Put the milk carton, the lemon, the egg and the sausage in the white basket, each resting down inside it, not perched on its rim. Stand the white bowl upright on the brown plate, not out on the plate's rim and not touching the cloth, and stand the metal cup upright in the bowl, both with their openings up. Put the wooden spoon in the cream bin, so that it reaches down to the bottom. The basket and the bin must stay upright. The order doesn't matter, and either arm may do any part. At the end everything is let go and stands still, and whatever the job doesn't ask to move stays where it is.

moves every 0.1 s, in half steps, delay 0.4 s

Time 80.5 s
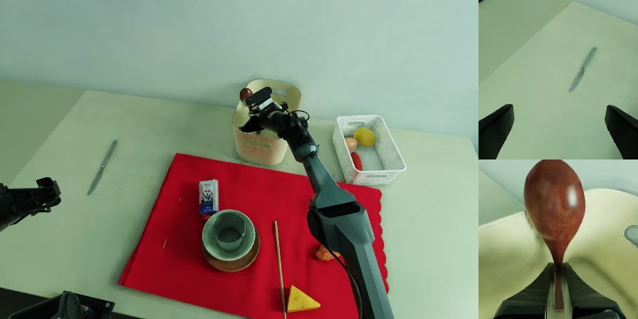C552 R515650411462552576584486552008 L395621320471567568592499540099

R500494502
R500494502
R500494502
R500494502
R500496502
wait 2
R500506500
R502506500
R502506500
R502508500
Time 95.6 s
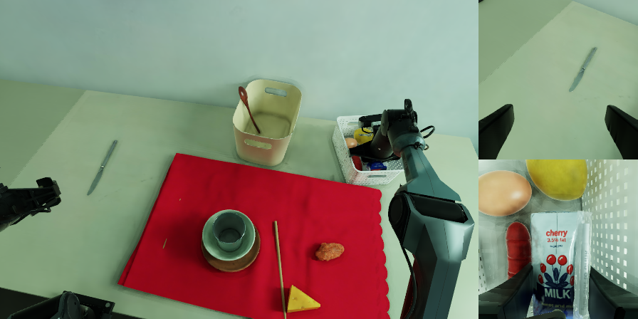C552 R606662371520595522598480495046 L395621320471567568592499540099

R470450472
R464444463
R466430446498500500515
R474422434500502500515
R484426432500502500519
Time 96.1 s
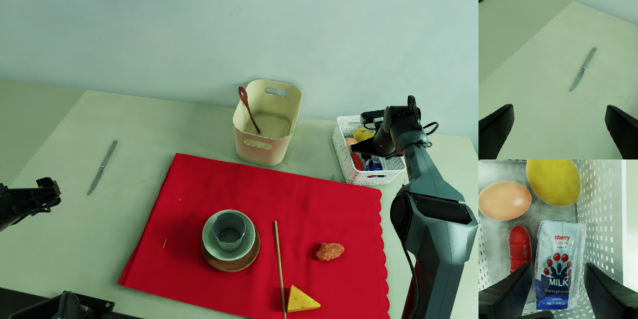C552 R605656371521594525598480494055 L395621320471567568592499540099

R487432439502502500512
R488444441500502498511
R487450439500500498506
R491452438500500498500
R497452435500500498500
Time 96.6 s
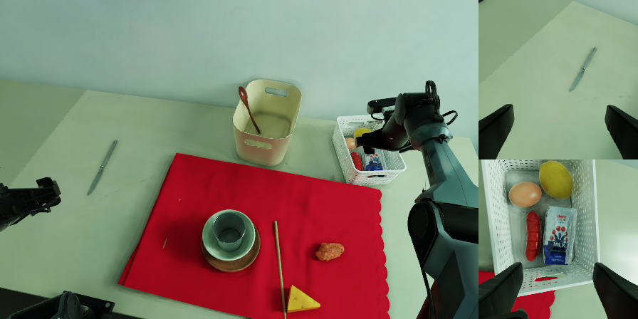C552 R601637362522593529598479493079 L395621320471567568592499540099

R496474454
R498496470
R500514482492502500500
R499520484490502500500
R499518486490502500500
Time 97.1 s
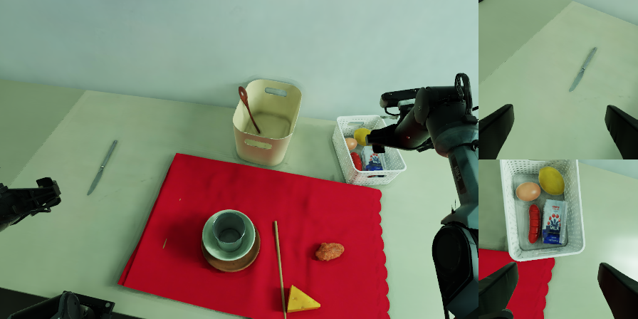C552 R599623352523591535597478492085 L395621320471567568592499540099

R500516488492500500500
R500512492
R499508496
hold
hold
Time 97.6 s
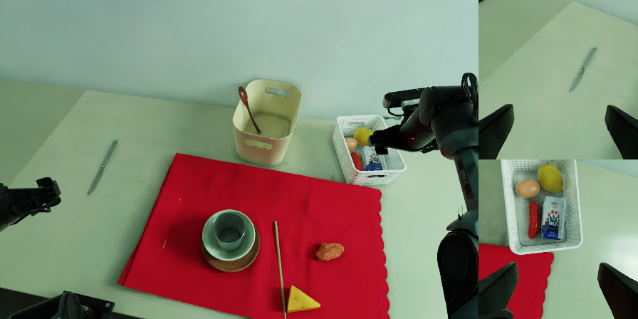C552 R599624350523592532597478492085 L395621320471567568592499540099

hold
hold
hold
hold
hold
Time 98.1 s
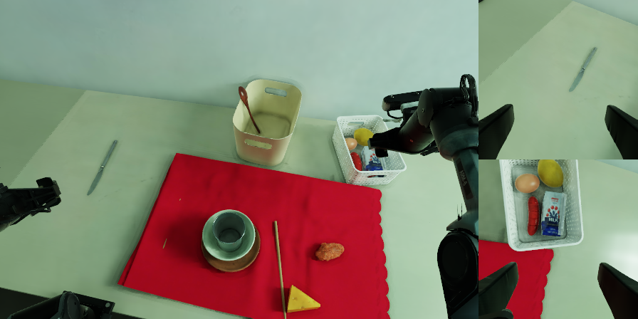C552 R599625350523592531597478493085 L395621320471567568592499540099

hold
hold
hold
hold
hold
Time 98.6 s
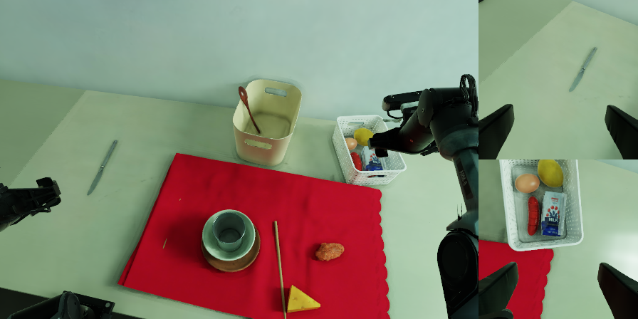C552 R599625350523592531597478493085 L395621320471567568592499540099

hold
hold
hold
hold
hold
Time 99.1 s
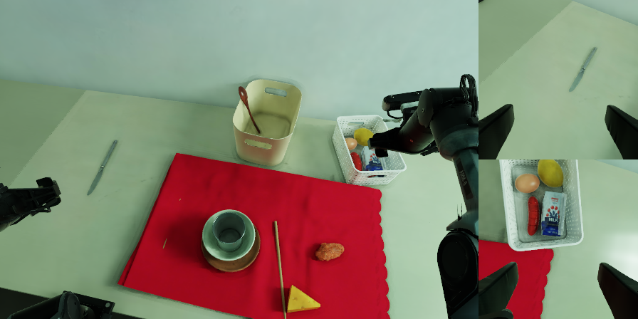C552 R599625350523592531597478493085 L395621320471567568592499540099

done
